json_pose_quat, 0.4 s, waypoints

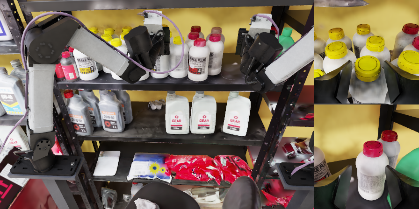R 400 -280 141, 92 -30 25, -31 -95 1, 59. L 410 72 149, 97 -13 19, -13 -99 -3, 56. Camera -411 2 450, 80 9 -59, 8 -100 -4
{"right": {"position": [0.400, -0.280, 0.141], "rotation": [0.129, 0.607, -0.093, 0.779], "gripper": 0.059}, "left": {"position": [0.410, 0.072, 0.149], "rotation": [0.041, 0.633, -0.052, 0.772], "gripper": 0.056}}

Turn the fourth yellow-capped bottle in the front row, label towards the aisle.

{"right": {"position": [0.400, -0.282, 0.141], "rotation": [0.130, 0.608, -0.095, 0.777]}, "left": {"position": [0.411, 0.073, 0.148], "rotation": [0.042, 0.636, -0.050, 0.769]}}
